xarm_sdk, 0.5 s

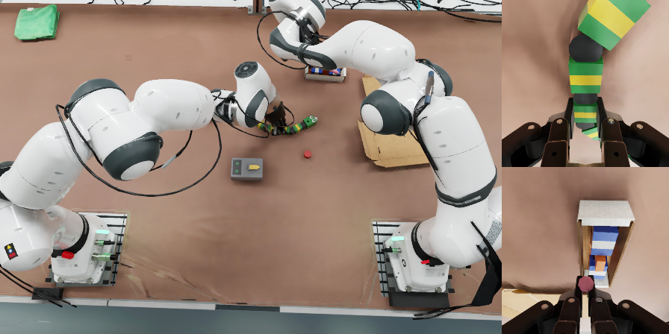R 646 -257 83, -7 -53 -85, 100 -9 -3, 8. L 406 -117 23, -4 -37 -93, 99 -11 0, 25. Camera -142 -15 1094, 35 1 -94, 2 -100 -1
right.set_servo_cartesian([645.6, -257.1, 83.0, -177.9, 32.2, 86.1])
right.set_gripper_position(79)
left.set_servo_cartesian([405.9, -117.4, 23.2, -179.8, 22.1, 84.0])
left.set_gripper_position(239)

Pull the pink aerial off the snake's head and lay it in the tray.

right.set_servo_cartesian([648.1, -257.2, 60.0, -178.1, 32.5, 86.0])
right.set_gripper_position(0)
left.set_servo_cartesian([405.9, -117.6, 23.2, -179.8, 22.0, 83.8])
left.set_gripper_position(0)
